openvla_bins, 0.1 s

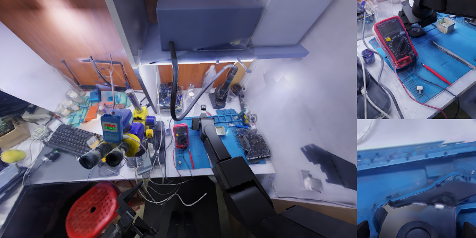R 136 32 708, 3 4 100, 100 5 -3, 71. L -89 251 377, 53 -52 68, 83 48 -28, 100. Base. Camera 654, 0 -51 -86

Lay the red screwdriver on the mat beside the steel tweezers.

126 125 121 126 126 128 182 128 128 128 128 128 128 253 128 128 128
